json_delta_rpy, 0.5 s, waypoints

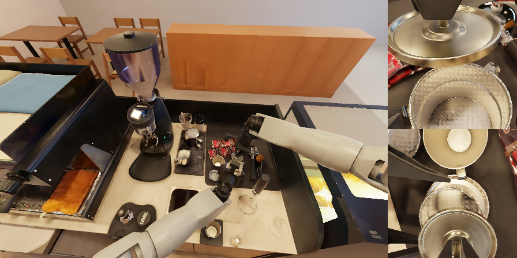R 599 -159 129, -11 21 -97, 95 -28 -16, 7. L 560 -148 53, 80 -46 -38, -50 -87 -1, 84. Base. Camera 157 62 822, 67 0 -75, 0 -100 0

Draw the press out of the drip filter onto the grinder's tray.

{"right": {"position": {"x": 15.2, "y": 62.7, "z": 38.6}, "rotation": {"roll": 0.0, "pitch": 0.0, "yaw": -0.9}, "grip": 0.00}, "left": {"position": {"x": -44.4, "y": 37.5, "z": 71.4}, "rotation": {"roll": -1.6, "pitch": -2.6, "yaw": -0.4}, "grip": 0.95}, "base": {"forward": 0.0, "left": -0.1, "turn_left": -0.1}}
